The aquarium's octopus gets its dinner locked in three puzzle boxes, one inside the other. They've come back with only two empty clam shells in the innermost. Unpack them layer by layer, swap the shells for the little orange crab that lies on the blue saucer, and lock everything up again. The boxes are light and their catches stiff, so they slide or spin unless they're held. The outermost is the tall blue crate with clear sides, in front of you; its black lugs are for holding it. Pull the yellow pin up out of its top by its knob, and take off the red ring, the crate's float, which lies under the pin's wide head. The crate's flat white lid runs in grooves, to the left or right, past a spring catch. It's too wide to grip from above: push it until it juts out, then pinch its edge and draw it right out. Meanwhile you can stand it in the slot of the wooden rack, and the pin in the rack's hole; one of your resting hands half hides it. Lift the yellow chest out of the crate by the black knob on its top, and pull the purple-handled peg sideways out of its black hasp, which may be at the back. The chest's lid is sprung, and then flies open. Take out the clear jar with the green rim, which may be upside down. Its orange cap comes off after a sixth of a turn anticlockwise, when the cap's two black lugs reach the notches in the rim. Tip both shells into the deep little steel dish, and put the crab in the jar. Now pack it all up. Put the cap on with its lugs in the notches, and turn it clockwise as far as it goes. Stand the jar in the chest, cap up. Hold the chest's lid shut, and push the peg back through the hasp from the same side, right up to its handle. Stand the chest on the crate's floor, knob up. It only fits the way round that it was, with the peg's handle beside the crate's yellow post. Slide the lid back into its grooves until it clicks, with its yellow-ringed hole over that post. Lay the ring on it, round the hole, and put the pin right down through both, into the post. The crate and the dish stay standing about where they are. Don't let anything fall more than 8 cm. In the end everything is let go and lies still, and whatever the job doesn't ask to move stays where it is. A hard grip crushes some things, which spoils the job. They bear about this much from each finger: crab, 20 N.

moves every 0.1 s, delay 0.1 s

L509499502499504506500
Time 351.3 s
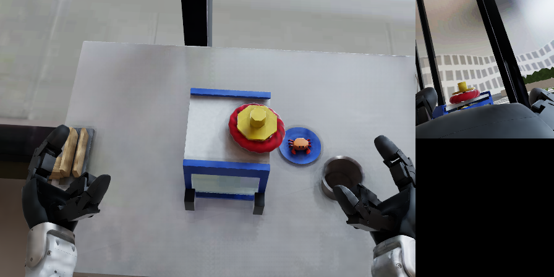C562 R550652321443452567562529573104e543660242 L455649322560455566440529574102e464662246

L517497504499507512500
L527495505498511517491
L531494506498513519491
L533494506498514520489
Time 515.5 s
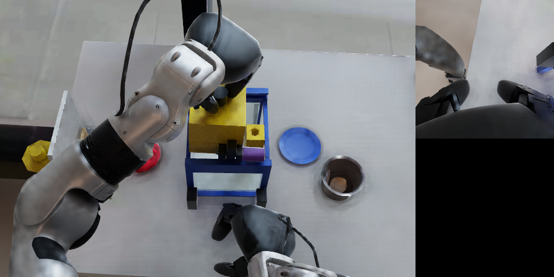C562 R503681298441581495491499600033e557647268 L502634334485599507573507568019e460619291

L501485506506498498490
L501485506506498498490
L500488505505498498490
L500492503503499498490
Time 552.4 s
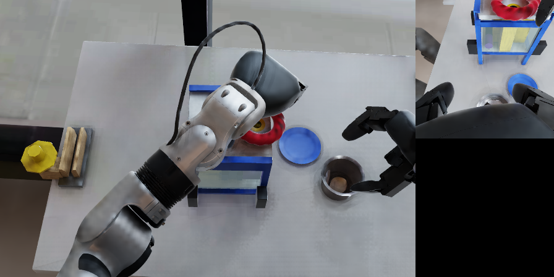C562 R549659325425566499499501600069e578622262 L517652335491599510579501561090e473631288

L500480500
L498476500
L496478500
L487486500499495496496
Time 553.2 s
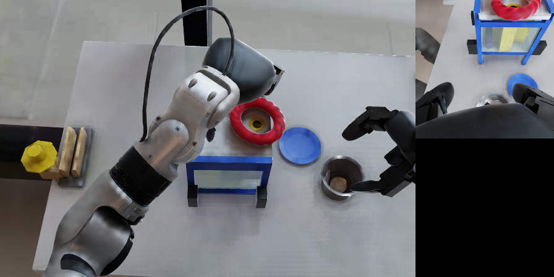C562 R549659325425566499499501600069e578622262 L508645335496600507572498569087e466632288

L468497500500488490491
L465499500499487489493
L470499500499488490495
L471499500499488490493
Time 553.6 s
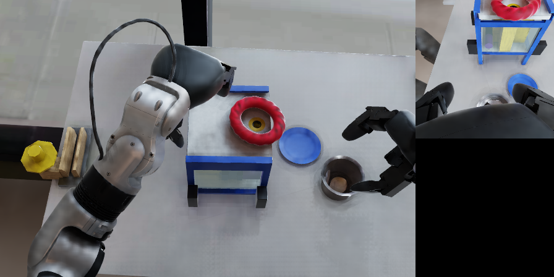C562 R549659325425566499499501600069e578622262 L494646334507600505559492581078e457638284

L466503500499486489494
L471502501499488491495
L472501501500487490494
L467504501500485488495
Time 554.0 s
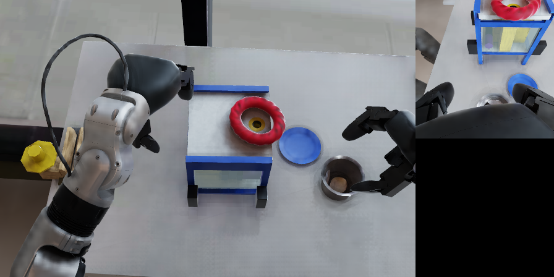C562 R549659325425566499499501600069e578622262 L485648334516599504547489588072e452641280

L473504501500488491500
L472502501500488491500
L467505501499486489500
L472505501499488491500
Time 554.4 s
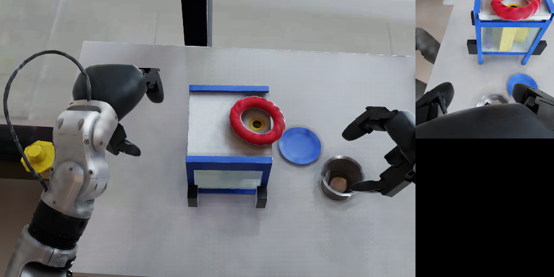C562 R549659325425566499499501600069e578622262 L476650333526596505531486594068e448644276

L471504501500487491493
L466506500499485490493
L472505500499488492495
L471504501499487491495
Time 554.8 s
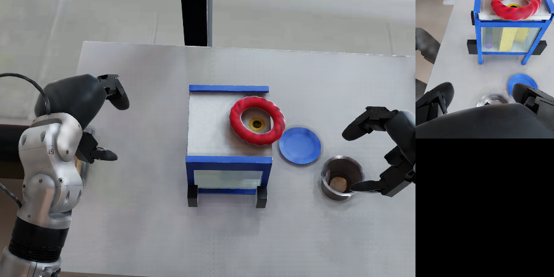C562 R549659325425566499499501600069e578622262 L466653333536593508514486598063e445647271

L465507500499485490500
L470507499499488492500
L469506500499487492493
L465509500498485490494
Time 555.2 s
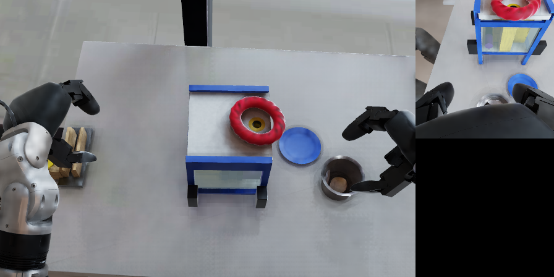C562 R549659325425566499499501600069e578622262 L456655333544589513498487599058e444648268

L472508499498488492500
L471509499498487492500
L467511499498485490500
L461515498497482488500
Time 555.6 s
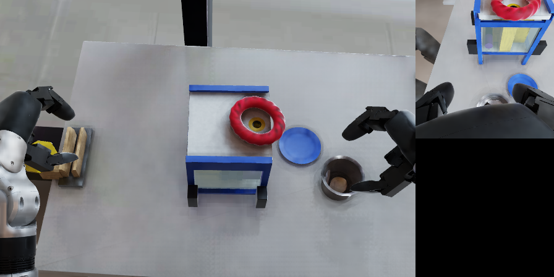C562 R549659325425566499499501600069e578622262 L447658333551584518482490598054e443649266

L464515498497482489500
L473512498498487492500
L477511498499489493500
L481510498499490494500
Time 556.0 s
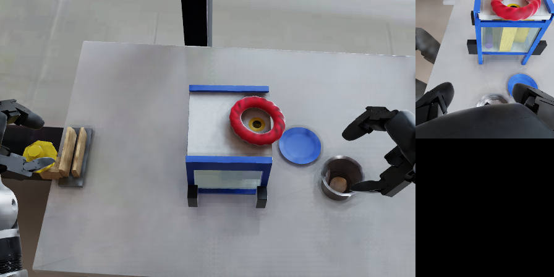C562 R549659325425566499499501600069e578622262 L437662333557578526463496593054e442649265

L482509498499491495500
L486509497498493496500
L489507498499495497500
L490504499499495498500
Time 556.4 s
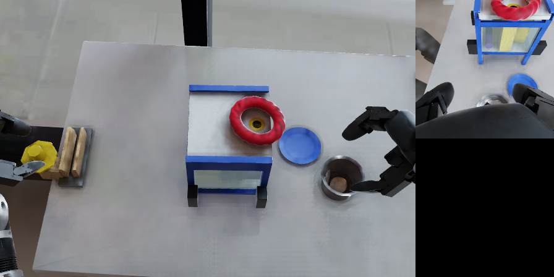C562 R549659325425566499499501600069e578622262 L432666332560574530455500589054e442649265

L491504499499496498500
L491504499499495498500
L490504499500495498500
L491503499500496498500
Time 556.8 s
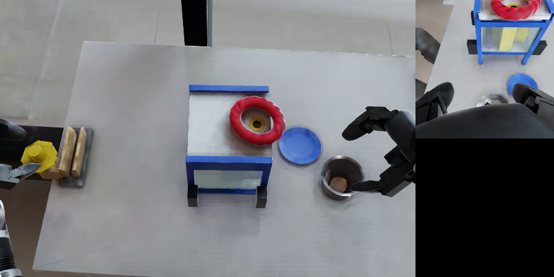C562 R549659325425566499499501600070e578622262 L430667332561573532450503587054e442649265

L494502499
L496500499
L497498500
L497498500
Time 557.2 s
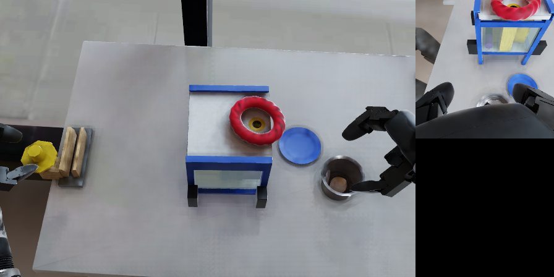C562 R549659325425566499499501600070e578622262 L429668332562571534448505585054e442649265

L497498500
L497499499
L498499499
hold
hold
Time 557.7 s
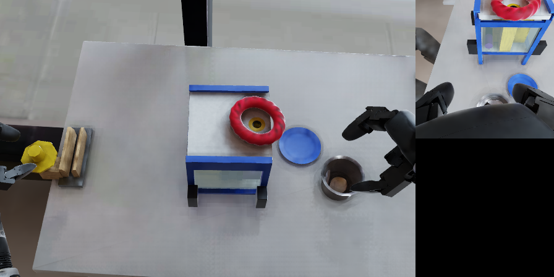C562 R549659325425566499499501600070e578622262 L428668332561571534448504585054e442648265

hold
hold
L501503500501497500500
L503506501502494499500
L506509503501494499500
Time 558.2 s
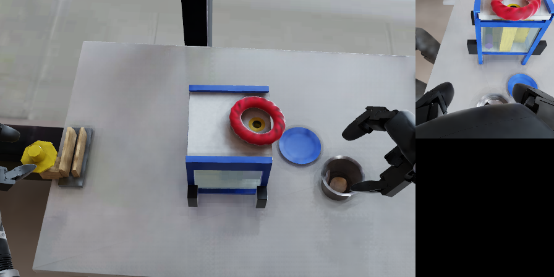C562 R549659325425566499499501600070e578622262 L428668332560571536446503584053e442649265

L507511505501495499500
L508513506
L510514507
L507508505499501501460
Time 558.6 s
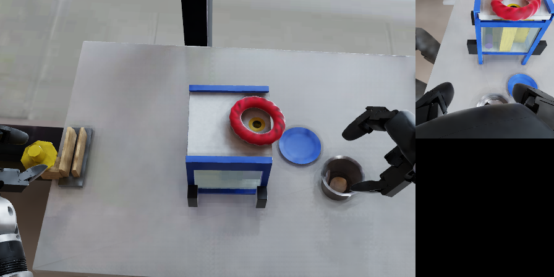C562 R549659325425566499499501600070e578622262 L431672333560570540442503581053e445651265

L505504503499501501460
L502502501499501501461
L502501501500500501477
L502501501500501501486
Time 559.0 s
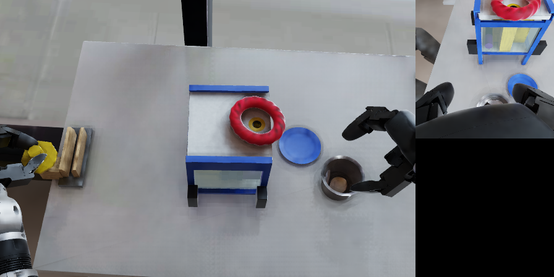C562 R549659325425566499499501600070e578622262 L432674334559570540442503581019e446651266

L502500501500501501486
L502501501499501501486
L500487500
L499473499
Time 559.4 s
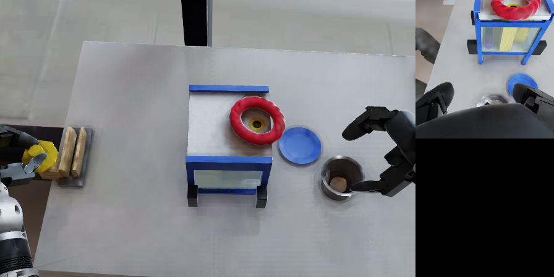C562 R549659325425566499499501600070e578622262 L432673334559571539443503582019e445650266

L499464499
L500463499
L510468499501503500490
L520470500500506500490
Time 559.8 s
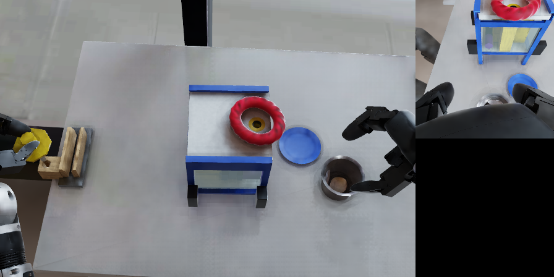C562 R549659325425566499499501600070e578622262 L432662334559571538443503582019e444649267

L536468500500510501490
L545464500500512502490
L546471500500511502490
L541479499500509501490
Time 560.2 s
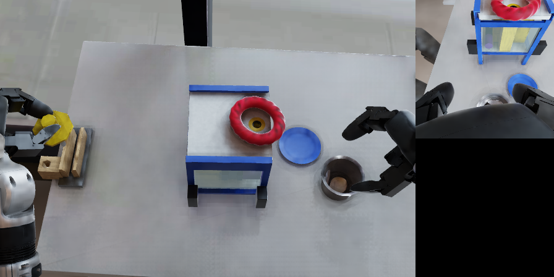C562 R549659325425566499499501600070e578622262 L445650335563571531454502589019e445647270

L538484499499508501490
L526489500500505501490
L526490500500505501490
L530489500500506500490
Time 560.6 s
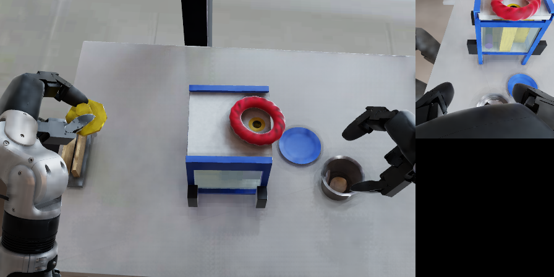C562 R549659325425566499499501600070e578622262 L458645335565572524463502593019e447644275

L537485500500507500490
L526491500499505501490
L526491500499505501490
L530489500499506501490
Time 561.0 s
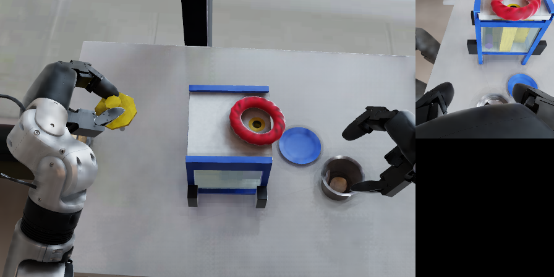C562 R549659325425566499499501600070e578622262 L469640335566573519471501596019e450642279

L536486501500507500490
L525492500499504500490
L525492500499504500490
L529489501499505501490
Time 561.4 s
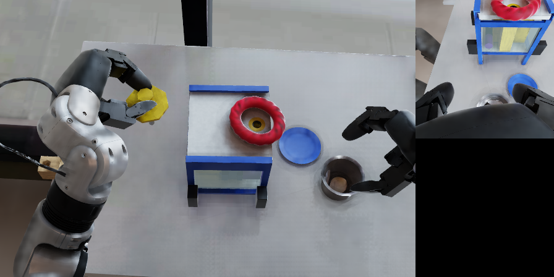C562 R549659325425566499499501600070e578622262 L479636335567573514478501598019e454638283

L537487501499507501490
L525492501499504501490
L525494501499504500490
L530493501500505500490
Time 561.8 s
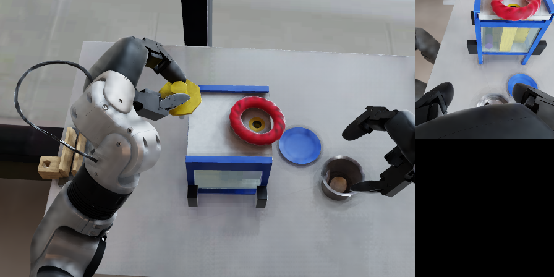C562 R549659325425566499499501600070e578622262 L490632335567574508486501599019e460634287

L538490501500506500490
L525494502499504501490
L525496502499503501490e524495501
L527497502499504500490e526495500
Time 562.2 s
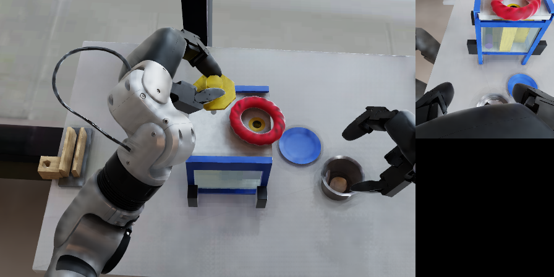C562 R549659325425566499499501600070e578622262 L501629336567574504493501600019e467631289

L528494502500504500490
L517495504
L516497502500502500490
L515498501
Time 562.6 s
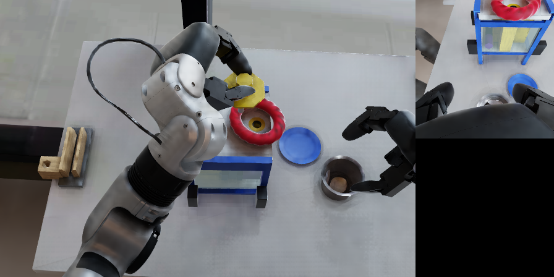C562 R549659325425566499499501600070e578622262 L511628336566575500498502600019e475629289

L514498501500502500490
L512498501500502500490
L508501500
L505504500
